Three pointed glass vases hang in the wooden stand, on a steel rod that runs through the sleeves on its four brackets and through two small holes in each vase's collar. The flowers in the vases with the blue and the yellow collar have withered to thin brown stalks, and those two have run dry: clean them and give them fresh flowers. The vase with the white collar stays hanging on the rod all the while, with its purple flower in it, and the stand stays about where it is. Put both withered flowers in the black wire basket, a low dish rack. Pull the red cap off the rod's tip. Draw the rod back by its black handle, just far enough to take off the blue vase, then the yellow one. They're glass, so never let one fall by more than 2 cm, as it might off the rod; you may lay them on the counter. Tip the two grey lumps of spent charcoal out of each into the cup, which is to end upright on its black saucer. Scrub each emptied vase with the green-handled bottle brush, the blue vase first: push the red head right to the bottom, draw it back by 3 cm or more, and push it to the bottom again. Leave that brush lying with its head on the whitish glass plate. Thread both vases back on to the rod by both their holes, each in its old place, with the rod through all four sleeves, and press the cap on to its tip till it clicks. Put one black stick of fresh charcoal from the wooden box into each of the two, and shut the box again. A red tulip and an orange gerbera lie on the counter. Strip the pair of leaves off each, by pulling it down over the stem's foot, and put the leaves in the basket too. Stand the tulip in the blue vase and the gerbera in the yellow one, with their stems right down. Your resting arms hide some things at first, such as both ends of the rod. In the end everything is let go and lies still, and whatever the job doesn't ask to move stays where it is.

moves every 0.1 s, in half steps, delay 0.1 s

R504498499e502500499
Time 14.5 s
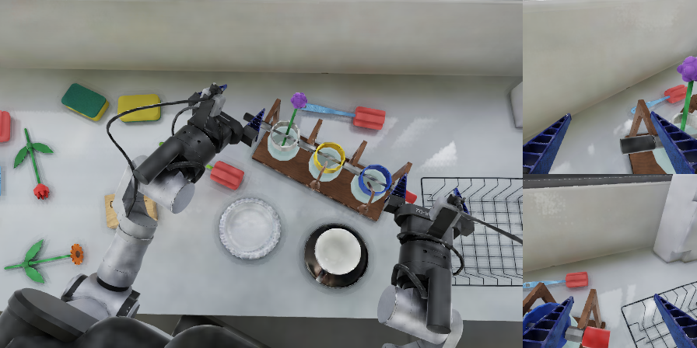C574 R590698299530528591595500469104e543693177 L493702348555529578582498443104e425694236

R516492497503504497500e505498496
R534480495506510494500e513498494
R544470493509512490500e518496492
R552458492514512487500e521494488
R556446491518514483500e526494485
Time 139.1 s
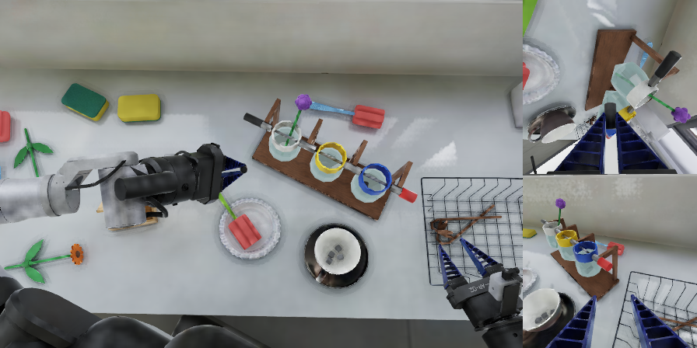C574 R595697267472534590595500530045e581662148 L495706309562570534508451587014e386653269

L630460546458438470490e655612525
L633468541465432472490e679606504
L637488516474428473490
L635504504485424480490
L611514485489444487490
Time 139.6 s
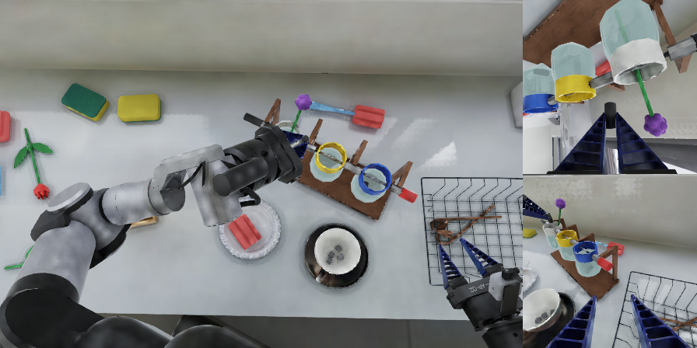C574 R595697267472534590595500530045e581662148 L529699320554567551441487580014e427677272

L581510489495460491490
L535508503497476497490
L513504495
L496502506
hold
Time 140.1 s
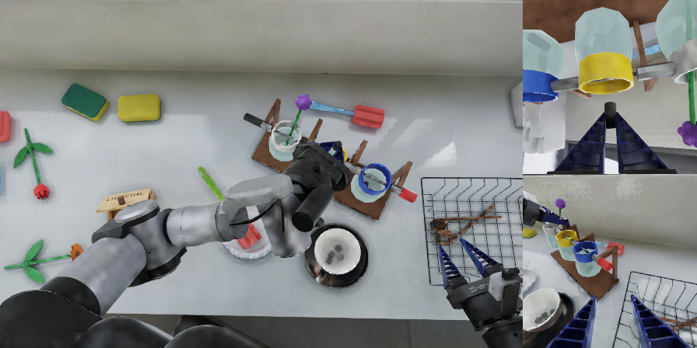C574 R595697267472534590595500530045e581662148 L543701318543567560422494563014e450680266

hold
L498514501
L496530501502500499490
L496540499e480500509
L496538501e482496515
L501520502501502502514
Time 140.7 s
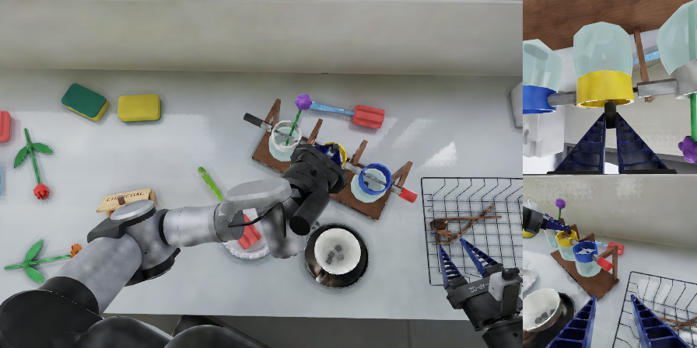C574 R595697267472534590595500530045e581662148 L542707319543567561422494562014e448681266

L502506499501502502507
hold
hold
hold
hold
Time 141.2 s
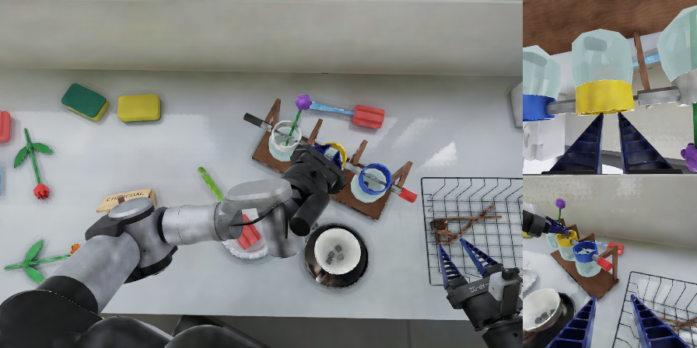C574 R595697267472534590595500530045e581662148 L542709319543567560423493563021e447680267

hold
hold
hold
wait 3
L488474485
L477450470
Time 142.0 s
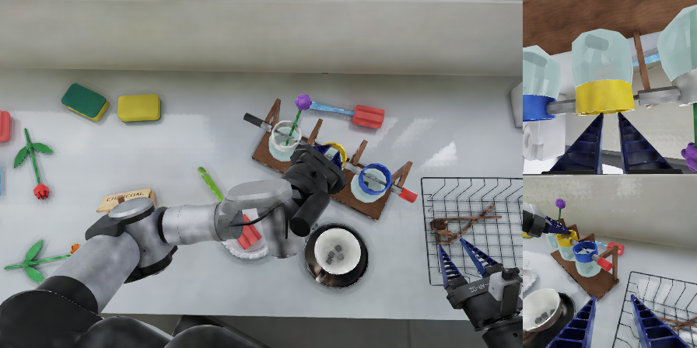C574 R595697267472534590595500530045e581662148 L541708318543567561423493563021e445680268

L439448464491526505505
L398460468484550514505
L369466488483556519509
L372472485481564519507
L365484490486566520500
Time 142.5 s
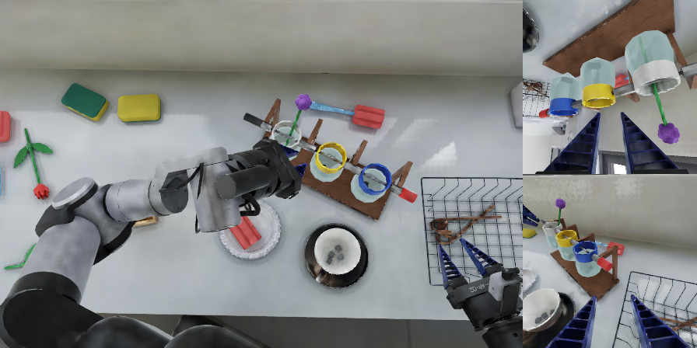C574 R595697267472534590595500530045e581662148 L520699309552579533453494588030e424674275

L362494486488566519500e397454502
L363512484494562519500e417468486
L369524476498562518500
L369536471501560516500
L373540470503560516500
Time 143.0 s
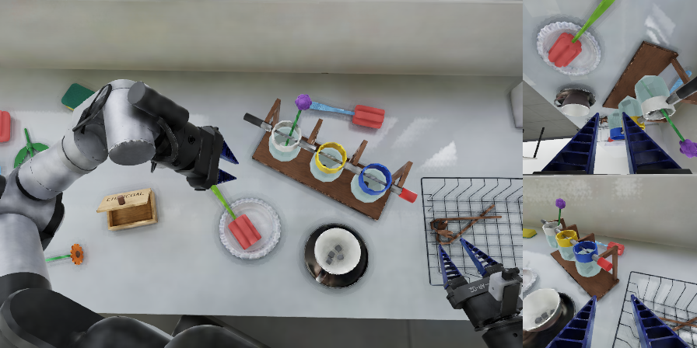C574 R595697267472534590595500530045e581662148 L485701303545589496517496598031e398661276

L373544470508560518500
L374544474512560517500
L372542479514562521500e443446475
L370540484518564521500e443436475
L370538490523564524500
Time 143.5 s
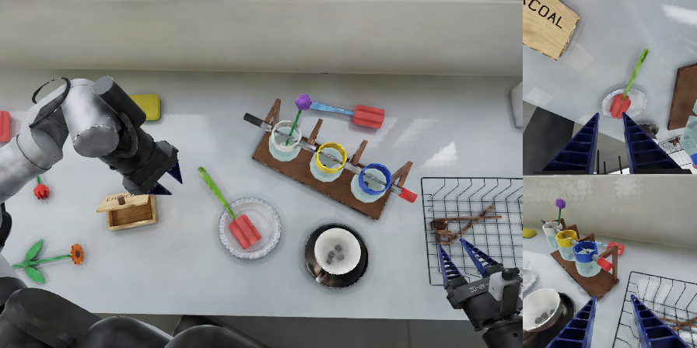C574 R595697267472534590595500530045e581662148 L451712297523596487571493570031e383651269

L369538495526562525500
L381534499524558521500
L389534496522552522500
L433544483513530514500
L477554470504512505500
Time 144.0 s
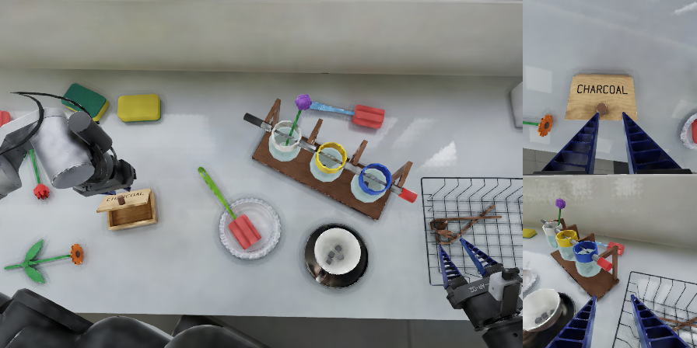C574 R595697267472534590595500530045e581662148 L421722297499600504597500523031e371639258

L500554458
L506548451
L510548454
L509550459
L506546468
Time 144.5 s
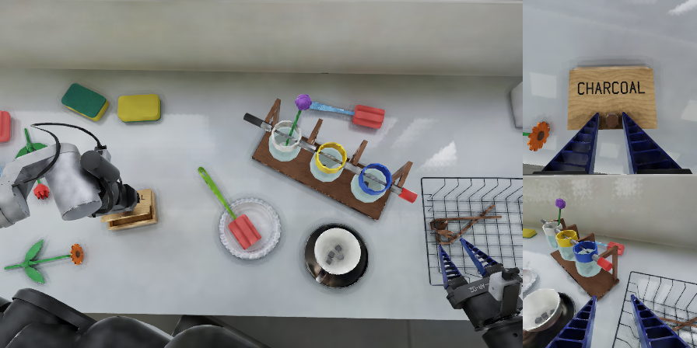C574 R595697267472534590595500530045e581662148 L420735289498600506598501519031e370644252

L504542480
L501524491
L501508496
L500500500
L500500500
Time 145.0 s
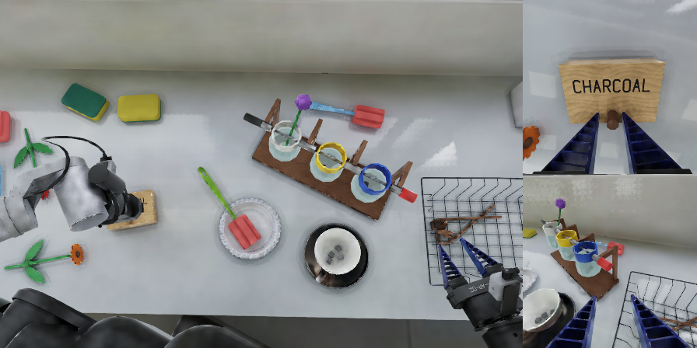C574 R595697267472534590595500530045e581662148 L420741285498600505598501519031e370648250

hold
hold
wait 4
L498470501
L496438501502498499500
L453446525504466501500
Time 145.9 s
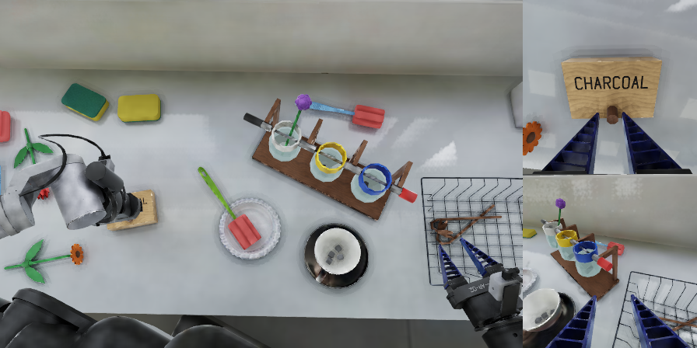C574 R595697267472534590595500530045e581662148 L420737286499600505598500519031e370646250

L414470538502436499500
L396488547502424499500
L396496549503422497500
L404500542503422497500e495522461
L412500539504422499500e501528472
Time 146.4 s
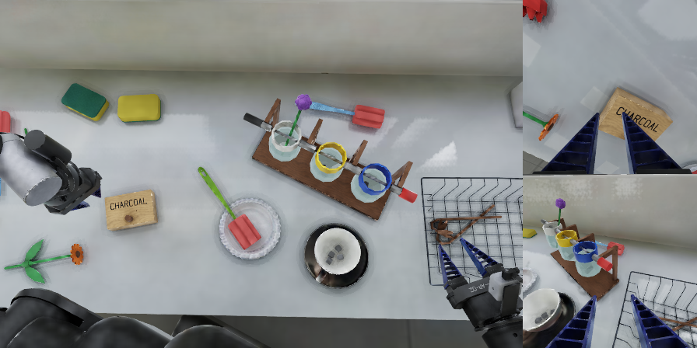C574 R595697267472534590595500530045e581662148 L399731296498600506570497571031e365640242

L428500531501422497500
L438500530503422497500
L447500525503424497500
L452500521501424497500
L456500519503424497500
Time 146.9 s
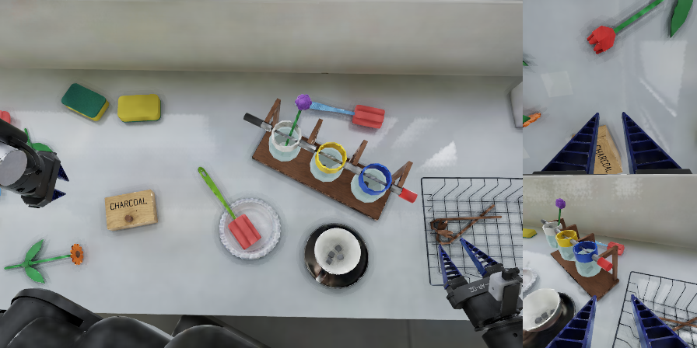C574 R595697267472534590595500530045e581662148 L382732303496600505504495600031e366646238

L460500518503426497500
L463500515501424497500
L465498516501424497500e511530502
L467498514503426497500e513532502
L469498515504424499500
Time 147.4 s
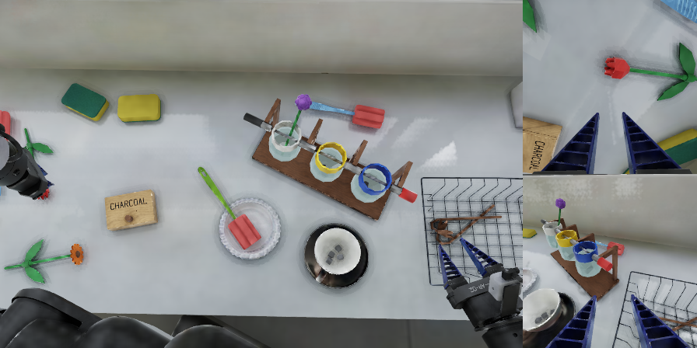C574 R595697267472534590595500530045e581662148 L372732307494600504437494577031e368652239

L469498515502424499500
L471498514503426497500
L470498512503424497500
L470498512501424497500
L473498514501426497500
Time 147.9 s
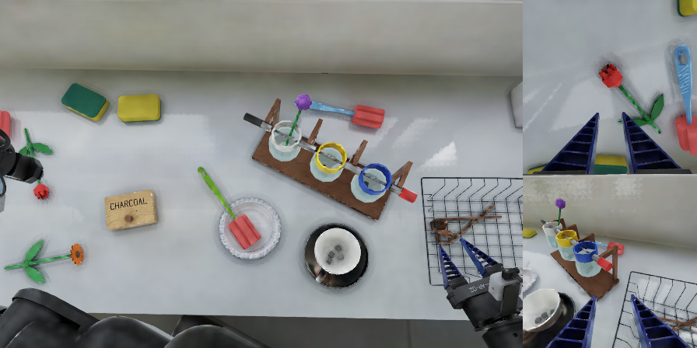C574 R595697267472534590595500530045e581662148 L363732310494600502401494515031e371656242

L473498514502426499500
L478498510502440499500
L484498508501456497500
L491500503501476497500
L496500501500494500500
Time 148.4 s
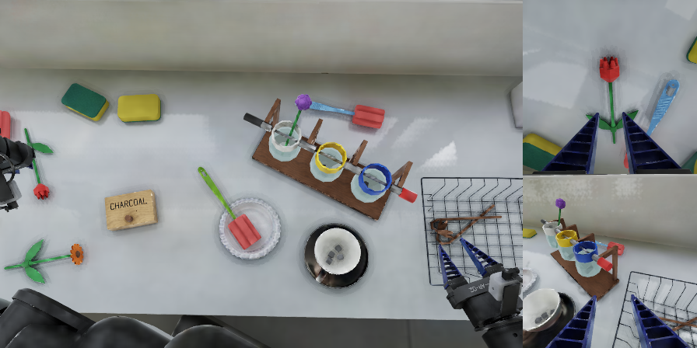C574 R595697267472534590595500530045e581662148 L358732313495600500407495463031e373658246

hold
hold
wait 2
L498522501
L497544503500498500500
L497562503
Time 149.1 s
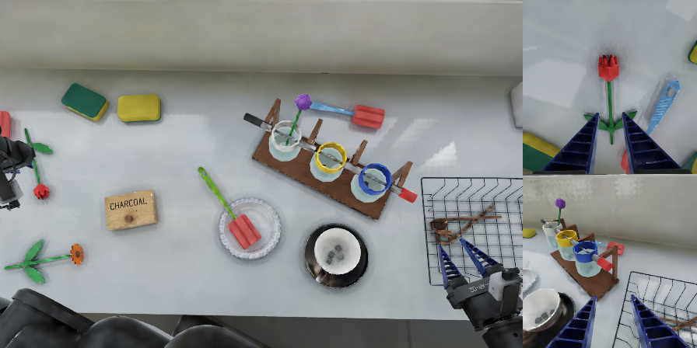C574 R595697267472534590595500530045e581662148 L357735314494600500408495461031e374659247

L495566504
L498558501
L499546498
L500524500502498499469
L502508499500498500469
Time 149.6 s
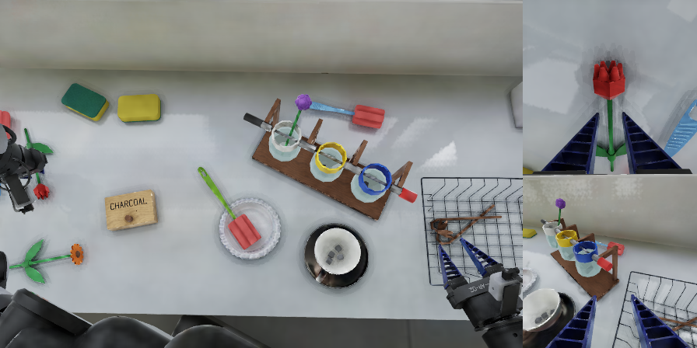C574 R595697267472534590595500530045e581662148 L356748314495600500408495460024e378664250

L500500500500500500483
hold
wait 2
L500470500
L502440499
L513404508509506501496
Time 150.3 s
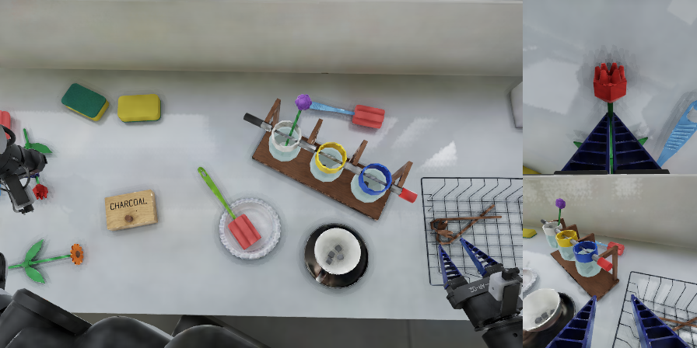C574 R595697267472534590595500530045e581662148 L356745314495600499409495460005e377663248

L529384509513514500496
L567406523532534500496
L603438534548548498496
L623460525550554498496
L624460533554556498496
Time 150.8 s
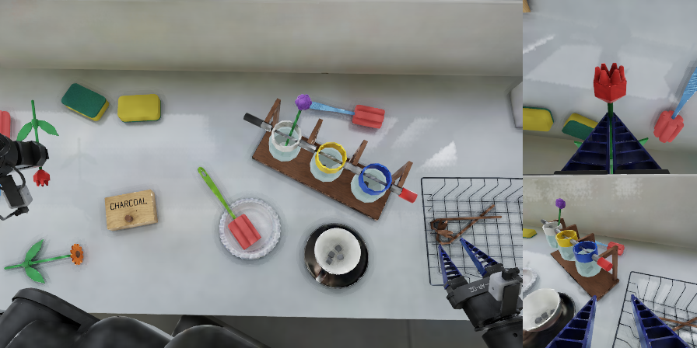C574 R595697267472534590595500530045e581662148 L373724319500596527401504486005e373663233

L623464531554556496496e540552425
L622464530552554497496e544550438
L626462526552552499496
L627466519552552503496
L627468513551552508496
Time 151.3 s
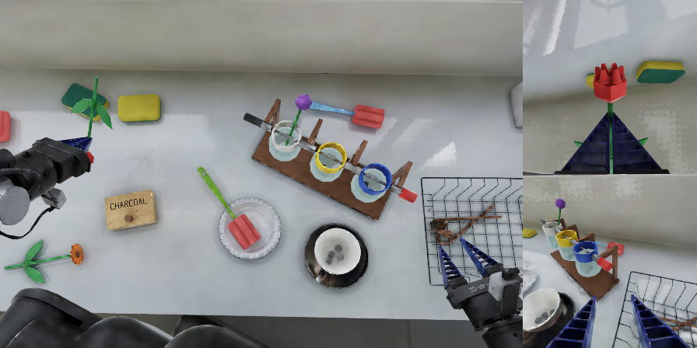C574 R595697267472534590595500530045e581662148 L406714328525573564408497539005e382673216

L630468508552550510496
L630472502553548511496e534526482
L630474497552548516496e530524494
L631470493553544520496
L631472488554542521496
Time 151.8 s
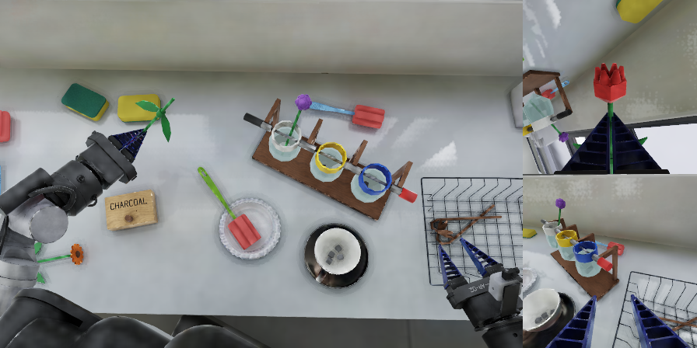C574 R595697267472534590595500530045e581662148 L440705329551542575438457566005e389679212

L634474483553542524496
L631474482553542526496
L631468482555542525496
L629468483556540527496e529526553
L628462483557538529496e535528558
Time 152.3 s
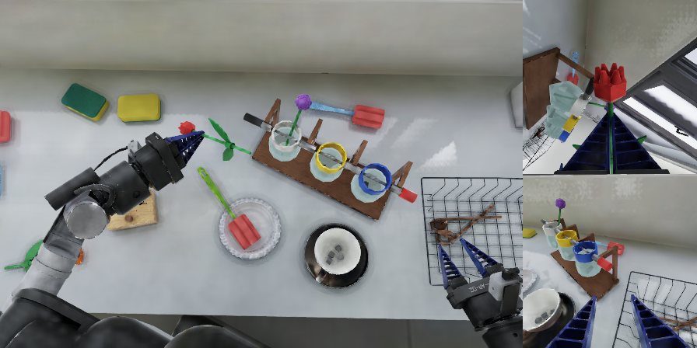C574 R595697267472534590595500530045e581662148 L474697325572519567479414547005e392683220

L628458483557536529496
L628452483557534531496
L626448480558534533496
R470490512506498506500 L624438478560532532496
R443480524515496514500 L621434481562530532496
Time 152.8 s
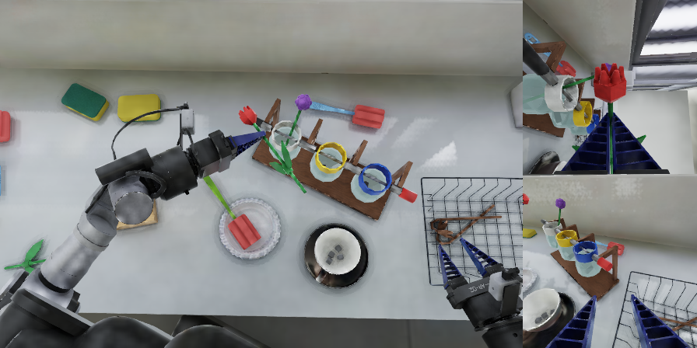C574 R594697268471533590595500530045e580663148 L507686321586513549517402496005e402687239

R405472537522494522500 L620432480564528533496
R385464546528492526500 L618432480562526533496e579490589
R373460550531490527500 L617430478562526533496
R378458551529490528500 L616430481562524532496
R404466540523492524500 L592446483546518524496
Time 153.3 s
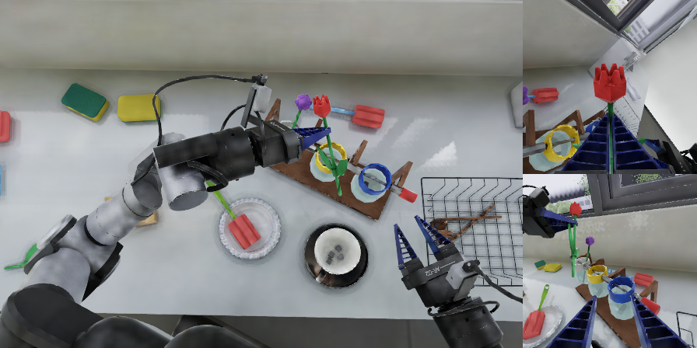C574 R568689278461505592592512538045e570676152 L537670316592517536537431438005e419684262

R430476529519496517500 L568460487534514518496
R465488514509498507500 L534482495518508511496
R489496504 L510492499505502502496
hold
hold
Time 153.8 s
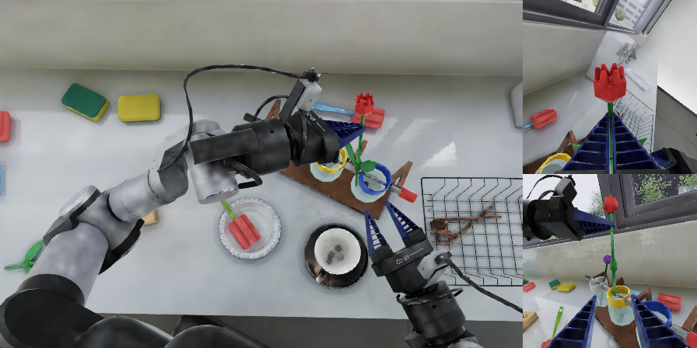C574 R556685283459492591589517542045e563683157 L549663314592520532538450422005e429678273

hold
R489494529500500500492
R475490557500498500492
R465486576502496499490
R464488585500498500494
R465490571
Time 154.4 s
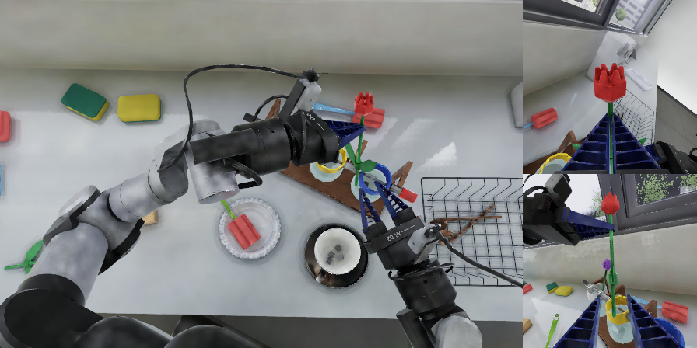C574 R553683293458492590589516543035e565683165 L549663314592520532538450423005e429678273

R470492553
R484498527500498500467
R494498508500498500467
R499502503500500500483
R498502501500500500487
